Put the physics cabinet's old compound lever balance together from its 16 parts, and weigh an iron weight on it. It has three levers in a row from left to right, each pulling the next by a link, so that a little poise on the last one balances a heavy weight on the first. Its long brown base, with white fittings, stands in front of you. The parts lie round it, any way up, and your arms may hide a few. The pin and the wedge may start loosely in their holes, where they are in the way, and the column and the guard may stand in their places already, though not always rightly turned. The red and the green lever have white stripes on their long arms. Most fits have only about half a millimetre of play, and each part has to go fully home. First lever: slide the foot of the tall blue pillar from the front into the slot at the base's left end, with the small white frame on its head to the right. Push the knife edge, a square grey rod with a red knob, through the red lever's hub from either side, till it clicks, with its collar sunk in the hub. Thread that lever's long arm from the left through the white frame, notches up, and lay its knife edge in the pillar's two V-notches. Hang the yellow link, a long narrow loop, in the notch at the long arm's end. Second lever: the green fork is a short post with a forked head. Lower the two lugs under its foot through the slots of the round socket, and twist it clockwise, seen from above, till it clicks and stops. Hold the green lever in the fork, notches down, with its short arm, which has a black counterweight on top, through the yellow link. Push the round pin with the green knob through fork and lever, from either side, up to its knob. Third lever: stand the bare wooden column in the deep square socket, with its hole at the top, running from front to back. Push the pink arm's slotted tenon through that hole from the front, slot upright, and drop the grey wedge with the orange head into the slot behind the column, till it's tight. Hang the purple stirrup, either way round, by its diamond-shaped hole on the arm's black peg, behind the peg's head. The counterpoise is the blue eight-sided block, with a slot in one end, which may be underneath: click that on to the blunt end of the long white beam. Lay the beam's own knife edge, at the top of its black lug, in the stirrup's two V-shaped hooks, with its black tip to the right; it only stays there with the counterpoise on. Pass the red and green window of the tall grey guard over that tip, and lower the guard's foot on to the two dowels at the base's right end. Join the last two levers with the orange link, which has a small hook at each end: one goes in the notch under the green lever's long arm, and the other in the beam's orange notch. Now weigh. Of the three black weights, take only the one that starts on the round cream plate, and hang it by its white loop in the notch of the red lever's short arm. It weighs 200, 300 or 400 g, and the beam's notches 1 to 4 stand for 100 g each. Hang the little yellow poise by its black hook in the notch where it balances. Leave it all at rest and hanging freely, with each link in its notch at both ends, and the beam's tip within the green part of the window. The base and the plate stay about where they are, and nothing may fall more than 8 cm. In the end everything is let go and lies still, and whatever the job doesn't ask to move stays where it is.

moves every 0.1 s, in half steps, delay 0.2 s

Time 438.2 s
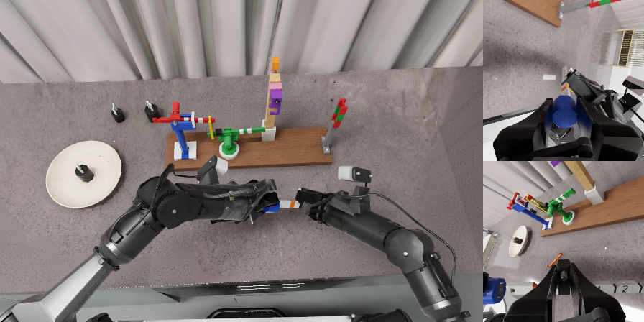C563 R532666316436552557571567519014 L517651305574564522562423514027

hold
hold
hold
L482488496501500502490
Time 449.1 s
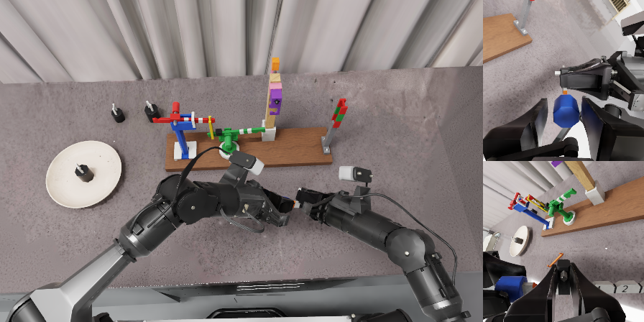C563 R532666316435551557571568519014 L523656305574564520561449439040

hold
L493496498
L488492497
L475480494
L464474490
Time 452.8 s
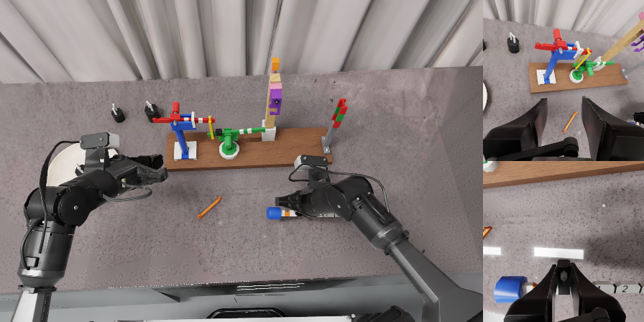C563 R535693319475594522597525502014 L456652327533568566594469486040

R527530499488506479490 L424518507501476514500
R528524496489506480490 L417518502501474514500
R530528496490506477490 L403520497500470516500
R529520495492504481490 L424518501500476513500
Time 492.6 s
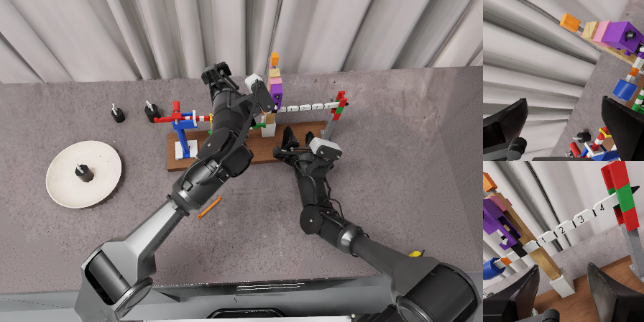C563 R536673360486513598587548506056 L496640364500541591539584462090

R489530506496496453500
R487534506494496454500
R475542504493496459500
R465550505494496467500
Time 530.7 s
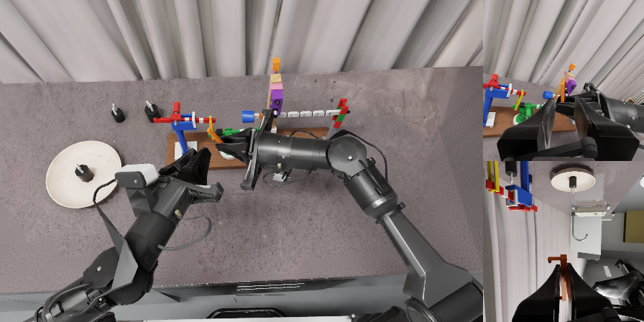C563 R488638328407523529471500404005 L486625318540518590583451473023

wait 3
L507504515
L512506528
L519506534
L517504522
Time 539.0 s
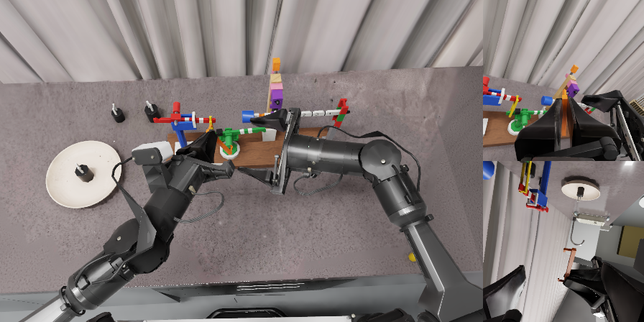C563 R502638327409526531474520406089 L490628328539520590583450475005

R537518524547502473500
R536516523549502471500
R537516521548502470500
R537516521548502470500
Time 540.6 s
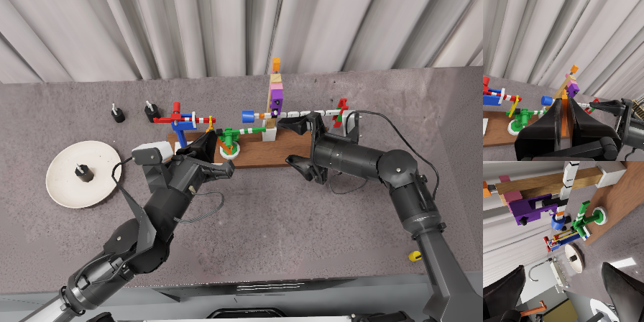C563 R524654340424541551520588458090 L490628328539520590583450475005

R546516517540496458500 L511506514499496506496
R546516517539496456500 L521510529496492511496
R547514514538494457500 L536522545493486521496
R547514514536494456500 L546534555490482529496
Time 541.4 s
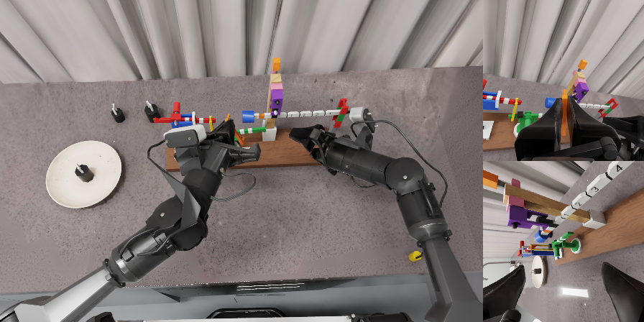C563 R534660343434549558555583492090 L499634337528529591591462484005

R537508511527496466500 L532540528491484527496
R539508510527496463500 L533544525492484529496
R539506510525498467500 L525536519493484526496
R539508510524496466500 L524542514494484528496
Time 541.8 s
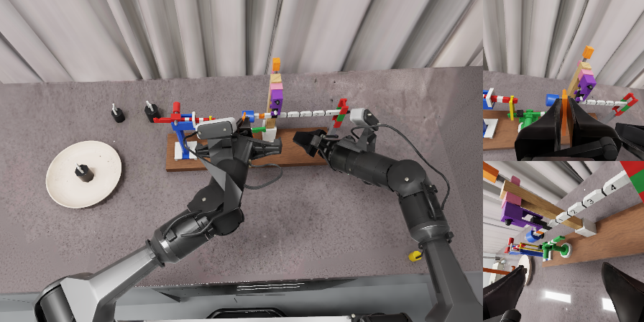C563 R538662344438551560566575503090 L507642344517538591596475492005

R541508510524496463500 L523544513494482528496
R539506510522496467500 L516534508494484525496
R540508509524496463500 L508536517496486521496
R543510509526494459500 L500536526498488517496
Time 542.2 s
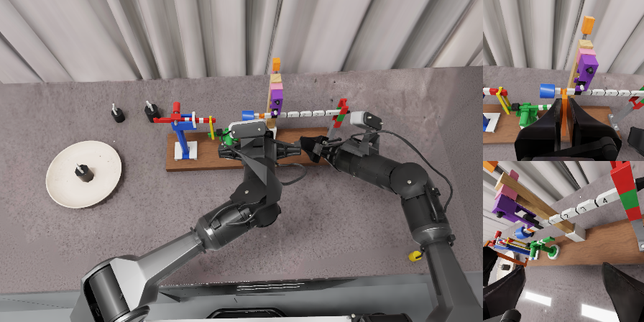C563 R542664345443553562575564514090 L514653348505545589599490499005

R537506509523496464500 L489520522502490512496
R540506509523496464500 L480514529502492506496
R541506510521494463500 L472504532504492502496
R536502507521494468500 L471498531506492501496
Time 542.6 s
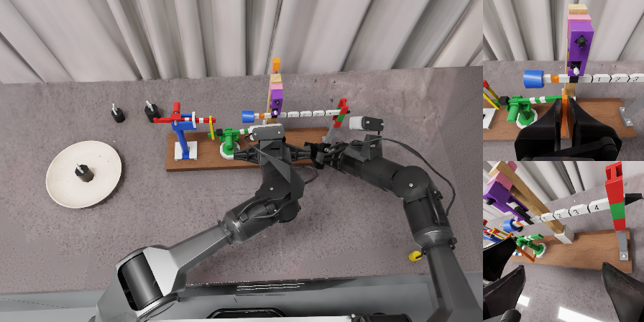C563 R547666345448556564583550524090 L519664351499549587600499502005

R539506507521494463500 L474484518507494499496
R542508508522494460500 L477470506509494498496
R537504509520496464500 L478464497506494498496
R537504509518496468500 L475464497506494498496
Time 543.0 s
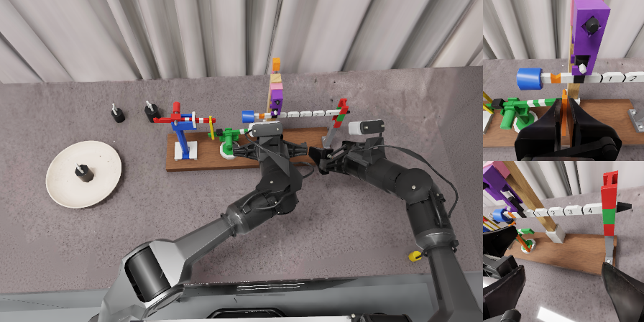C563 R550668345452558566587536533090 L518669356497549587600501503005

R535502505516498469500 L475466497506494498496
R536504507516498469500 L475464497506494498496
R533502507516498472500 L476468496504494499496
R533502507516498472500 L479474496504496499496
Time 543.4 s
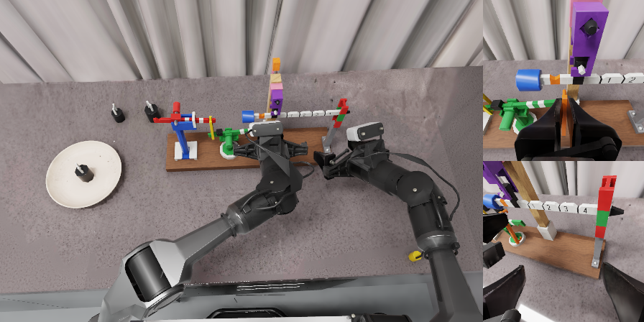C563 R554669345456560567589522539090 L518668356497548588600501503005

R533502507513498472500 L486486498
R530500509513498474500 L494496499
R526498507511502481500
R522496508509504485500 L500504500
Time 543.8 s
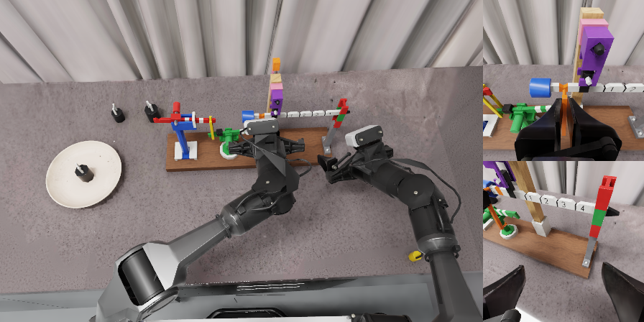C563 R556670345459561568589511544090 L516664356496546589600500505005

R519494508507504489500 L500504500
R519494508505504491500
R516494508507504492500
R513494507507504492500
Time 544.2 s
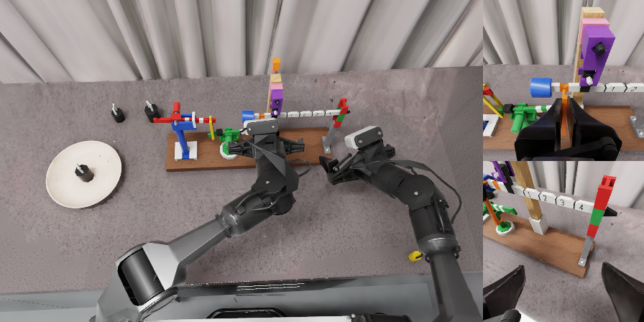C563 R557671345460561569589507545090 L516664356496546589600500505005

R509494505506504495500
R504498502
hold
hold
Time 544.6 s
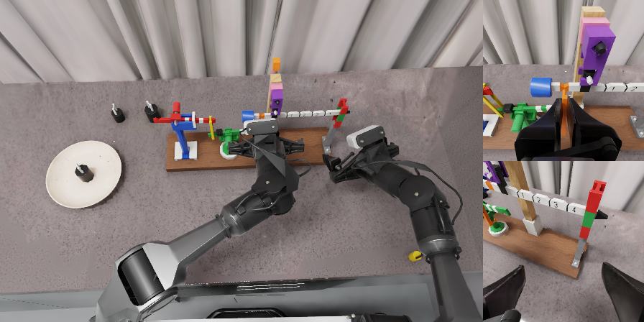C563 R559670346464560571590502544090 L516664356496546589600500505005

hold
hold
hold
hold
hold
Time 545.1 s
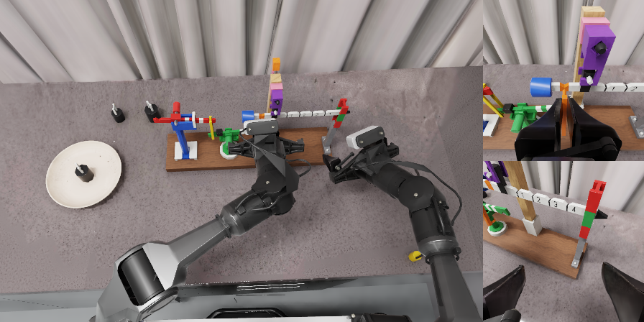C563 R559670346464560572590502544090 L515664356496546589600500505005

L501500507500502500496
L501502514499506498496
L501500520
L503500520
L507502515
L511500514
L512500516
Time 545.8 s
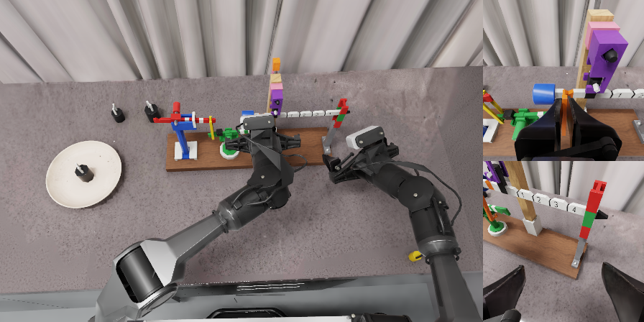C563 R559670346464560572590502544090 L514664359496546589600500504005

L512502516
L512502511
L512502506
L512502503
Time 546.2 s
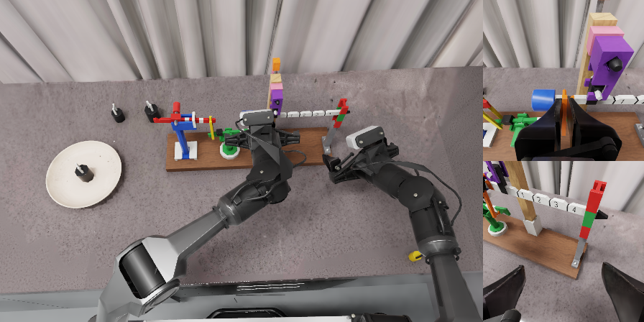C563 R559670346464560572590502544090 L514664361496546589600500504005

L513500500
L510500500
L506500501
hold
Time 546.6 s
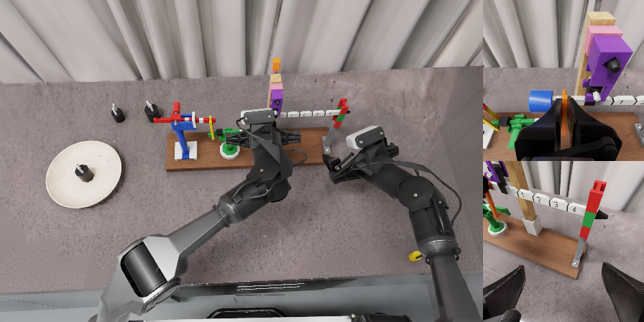C563 R559670346464560572590502544090 L515664361497547588600500503005

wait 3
L500504500
L501508502
L501512502
L500516500
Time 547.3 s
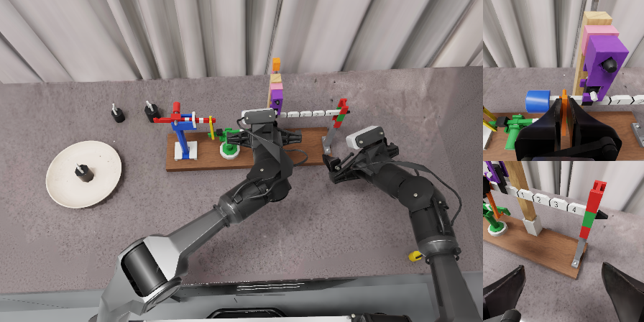C563 R559670346464560572590502544090 L515664361498547588600499502005

L503520500
L506520501
L506516501
L504510499504498502496
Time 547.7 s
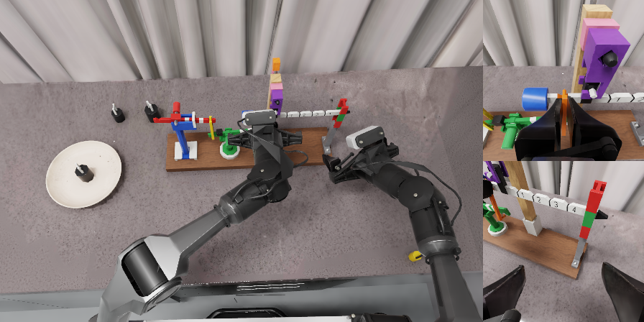C563 R559670346464560572590502544090 L516666361499547588600499502005

L502506499508500501496
L502504499514500502496
L503504498515500503496
L501500494517498502496
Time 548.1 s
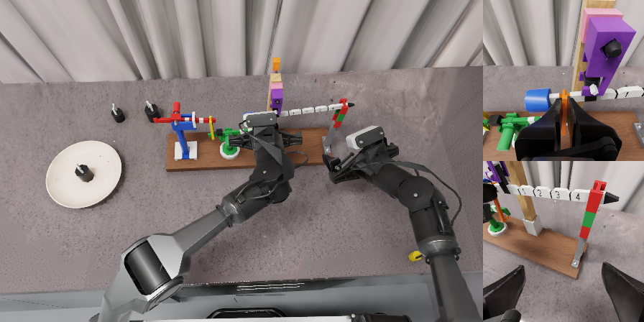C563 R559670346464560572590502544090 L516668362498545589600499503005

L498500494514498502496
L498500494516498500496
L498500494516498500496
L497500492511498501496
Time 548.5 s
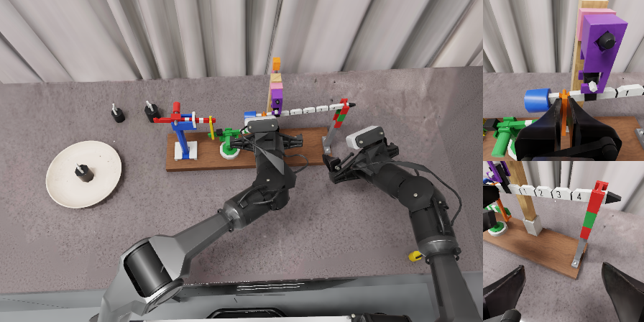C563 R559670346464560572590502544090 L517668363498538593600499502005

L495498494507498502496
L494498492
L494500492
L491500492
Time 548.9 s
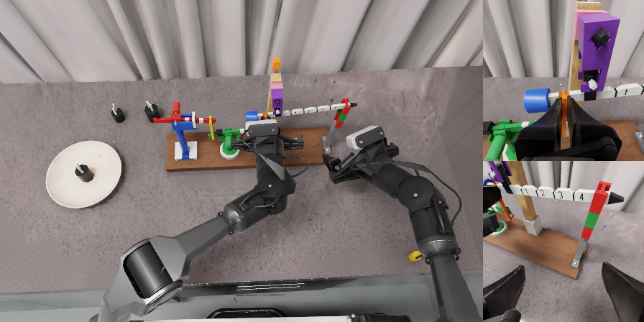C563 R559670346464560572590502544090 L518668363500532595600499501005

L492498493
L492498496
L493498498
L494498499
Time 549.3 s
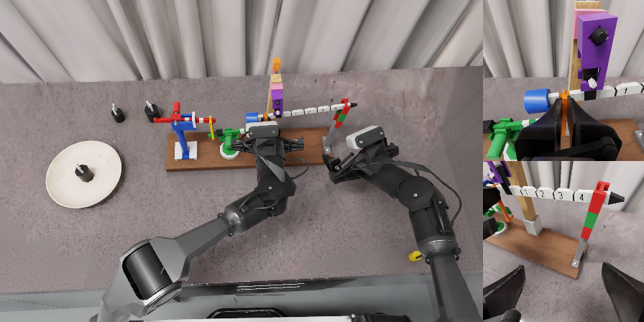C563 R559670346464560572590502544090 L518669362499532595600499501005

L496498501
hold
L497498500500500500514
L500498500500500500509
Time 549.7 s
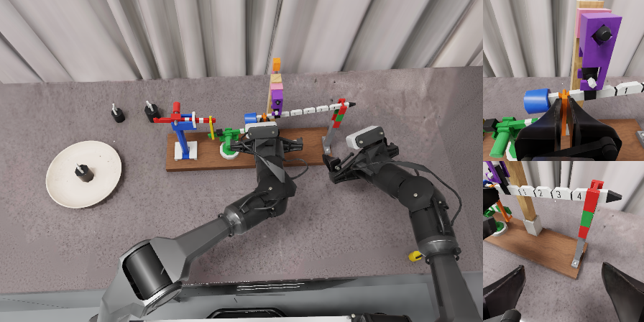C563 R559670346464560572590502544090 L517669362498532595600500502005

L498498501500500500505
hold
hold
hold
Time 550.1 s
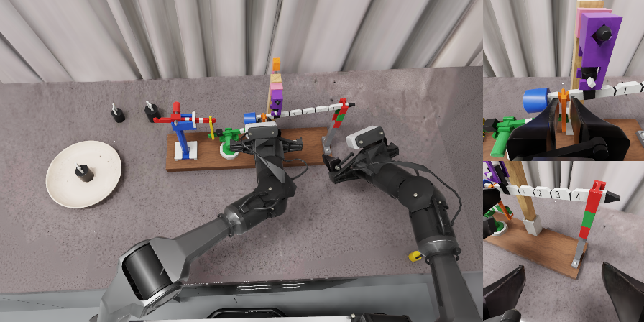C563 R559670346464560572590502544090 L517669362498532595600500502013

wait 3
L499496493
L500494484
L501492469
L502492455
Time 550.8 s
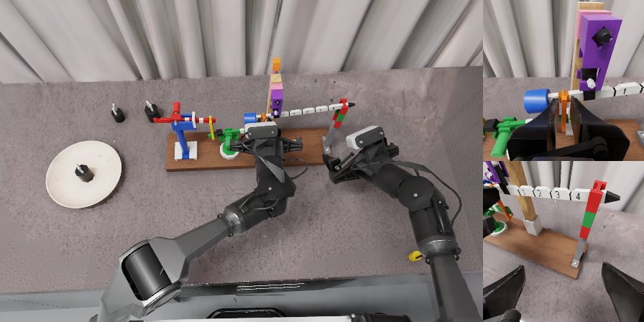C563 R559670346464560572590502544090 L517668362498532595600500502013

L503490446
L505490445
L479514458496494511515
L456542471492490522515
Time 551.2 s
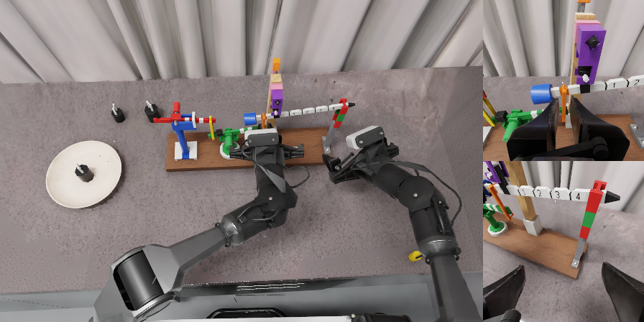C563 R559670346464560572590502544090 L517665355499532595600499502013

L441556480490486529508
L442556485490488529500
L449546487490490526500
L456540489492490522500
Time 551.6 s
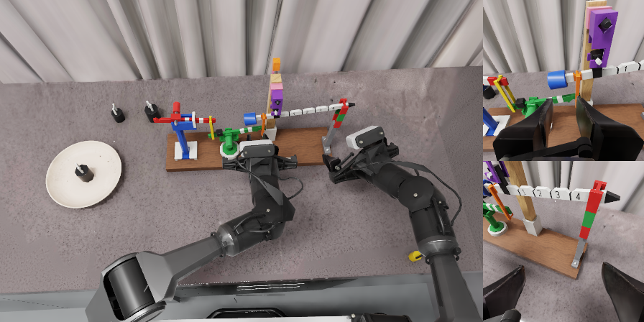C563 R559670346464560572590502544090 L511669350492534594599508506027

L464534493494490518500
L468530495494492515500
L471528495494492515500
L471528495494492515500
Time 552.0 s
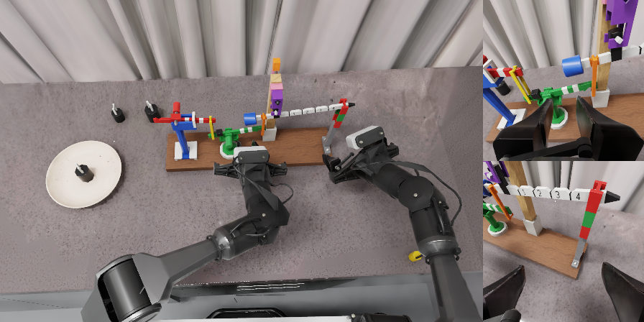C563 R559670346464560572590502544090 L505672348486536592598517508027

L471528495494492515500
L471528495496492514500
L472528497494492512500
L475526497494492512500
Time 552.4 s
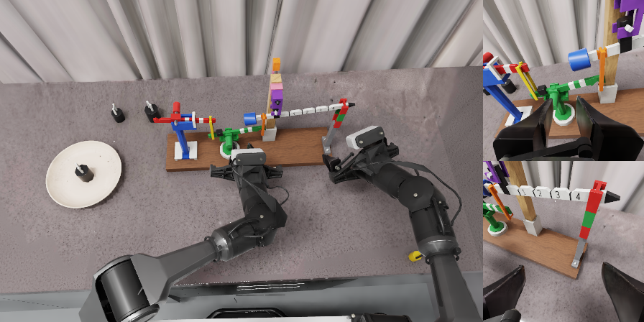C563 R559670346464560572590502544090 L503674347483536592597522509027

L479522499496494511500
L482520499497494510500
L484520500496494508500
L487518500498494507500
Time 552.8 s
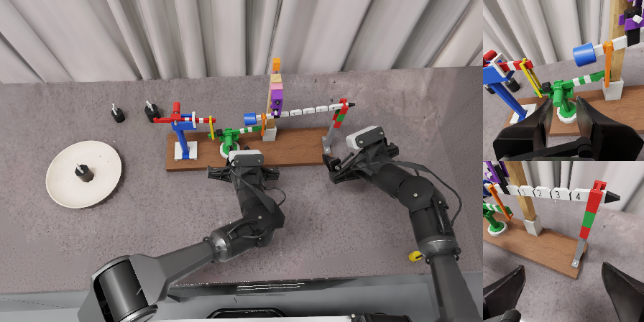C563 R559670346464560572590502544090 L501675347481537591596524510027

L487518500498494507500
L487518500498494507500
L490516500498496507500
L491514502497496505500
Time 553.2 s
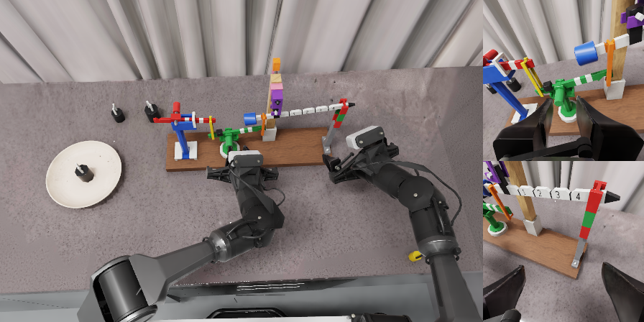C563 R559670346464560572590502544090 L500675346481537591596525510027

L493512501
L494508499
L494502499
L494500499
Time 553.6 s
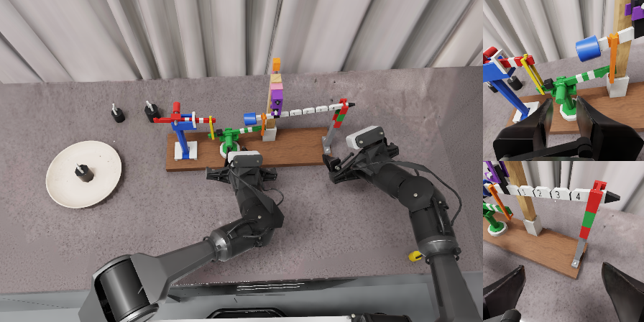C563 R559670346464560572590502544090 L499677347479538590596527511027

L494498499
L494498499
L494498499
L494496499
L494496499
L494496499
L494496499
L494498499
L489504512497498510500
L486510524494498518500
L489508522494498515500
L489510522492498516500
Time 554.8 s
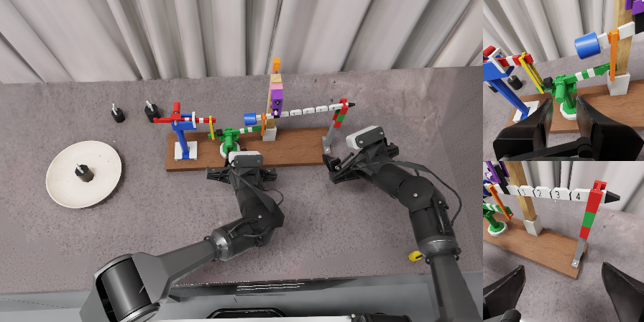C563 R559670346464560572590502544090 L499678347478538590595530510027

L489508522493498513500
L489508522493498513500
L491504515495498509500
L492502512496498508500
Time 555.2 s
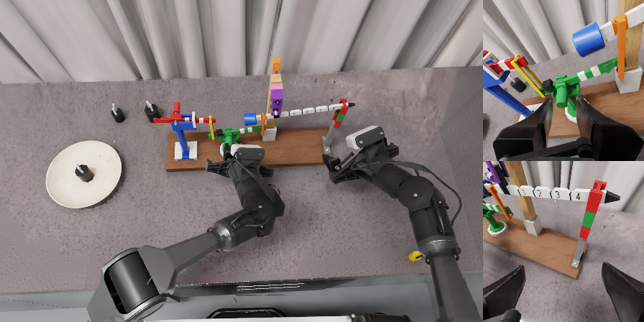C563 R559670346464560572590502544090 L497681351474540588592539509027

L493502511496500508500
L493502513496500508500
L491502515495498509500
L494502515495498509500
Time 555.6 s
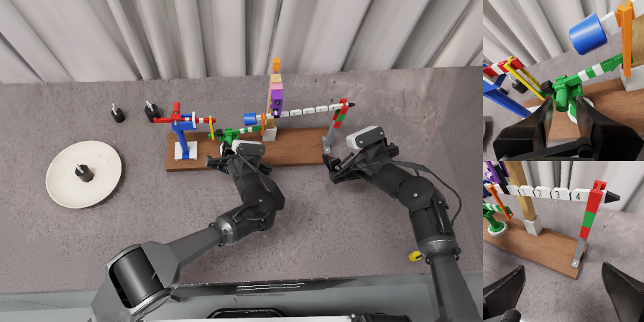C563 R559670346464560572590502544090 L496682353472542587590544508027

L495498509497498505500
L494496505
L493492501
L494492499
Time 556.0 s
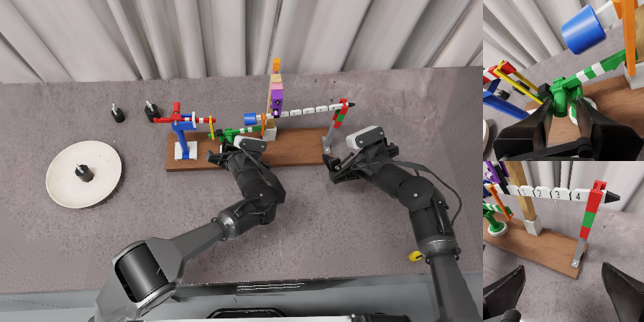C563 R559670346464560572590502544090 L496684356470543585587549506027

L496492498
L496492498
L496492498
L496492498
L496494498
L496494498
L496494498
L496494498
L496496498
L494496499
L494496499
L496498498
L496500498
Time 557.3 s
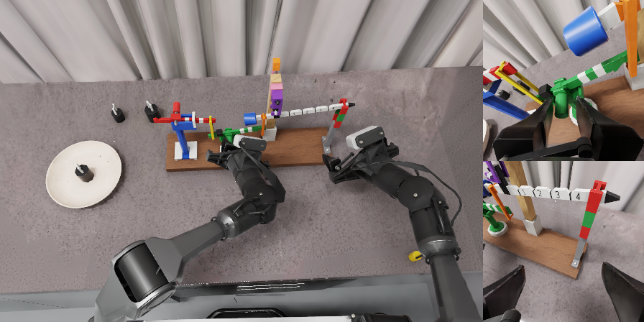C563 R559670346464560572590502544090 L496684356470543585587548506027

L497500500
L497500500
L496500498
L496500498
L496500498
L496500498
L496500498501500502472
L496500498501500502472
L497502500501500502485
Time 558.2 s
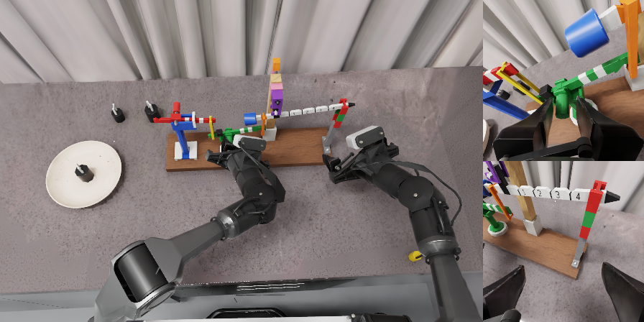C563 R559670346464560572590502544090 L496683356470543585588548506022

L498502501500500503485
L498502501500500503485
hold
hold
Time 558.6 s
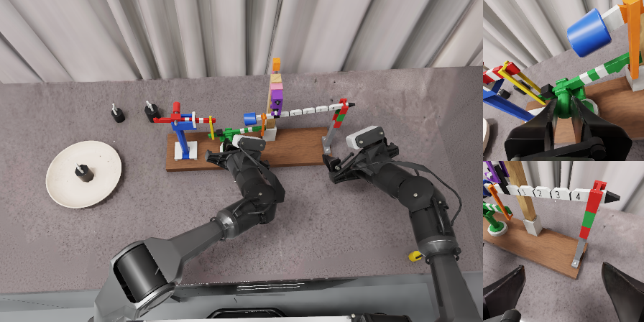C563 R559670346464560572590502544090 L495683356470543585588548507016

L497502500500506503490
L496502501500510503490
L498502504500516500490
L502502506499520498490
L507502505499516496490
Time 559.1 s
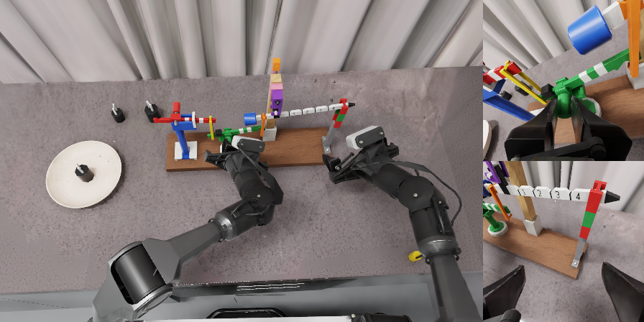C563 R559670346464560572590502544090 L495683355471542586587550505016

L508502507498512494490
L509502505498504494490
L511502507498498494490
L509502505498498494514
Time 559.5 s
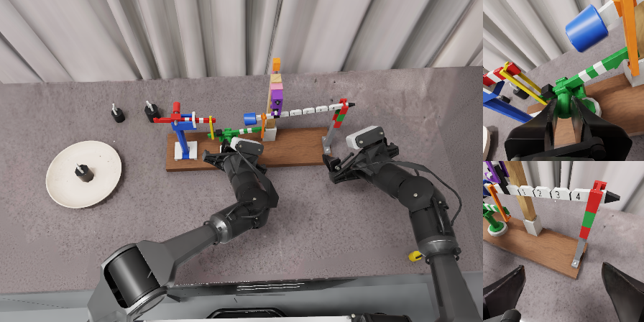C563 R559670346464560572590502544090 L495683355475541588586550501016

L507502505498500494513
L507502505498502494510
L516504508497506492500
L516504508497506492500
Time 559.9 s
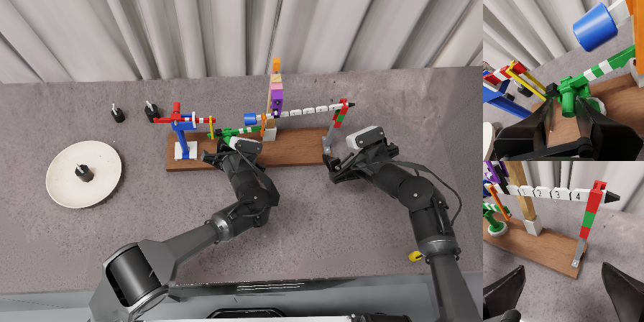C563 R559670346464560572590502544090 L493683355471541587586551505027

L518506506498508494500
L519506508499508496500
L521506507499508496500
L519504505499508496500
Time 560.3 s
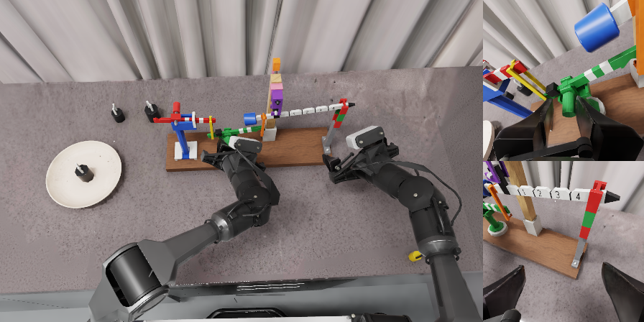C563 R559670346464560572590502544090 L493683355471542586586550505027

L518504506499508496500
L518504506499510496500
L518504506500508497500
L518504504500508497500
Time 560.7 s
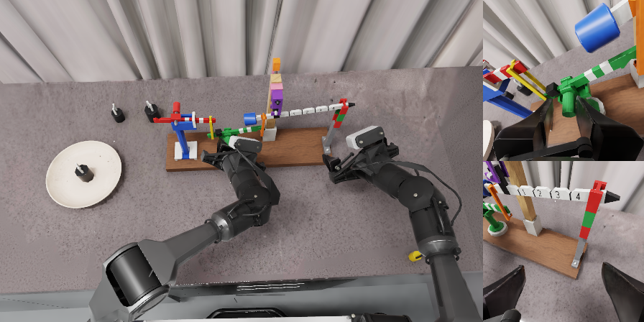C563 R559670346464560572590502544090 L493683355471542586587550505027

L513504500
L512502498
L509502498
L504502499
